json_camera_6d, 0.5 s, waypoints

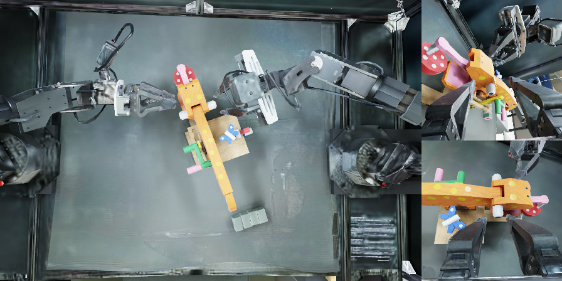R 24 -82 649, -75 25 61, -35 -94 -5, 30. L -87 -88 642, 99 -3 16, 16 36 -92, 53. Camera 846, 6 -5 -100
{"right": {"position": [0.024, -0.082, 0.649], "rotation": [-0.556, 0.254, -0.791, -0.350, -0.935, -0.054], "gripper": 0.030}, "left": {"position": [-0.087, -0.088, 0.642], "rotation": [0.031, -0.933, -0.358, 0.164, 0.358, -0.919], "gripper": 0.053}}

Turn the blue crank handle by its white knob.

{"right": {"position": [0.042, -0.090, 0.637], "rotation": [-0.560, 0.243, -0.792, -0.336, -0.941, -0.052], "gripper": 0.030}, "left": {"position": [-0.108, -0.083, 0.650], "rotation": [0.050, -0.937, -0.347, 0.187, 0.350, -0.918], "gripper": 0.054}}
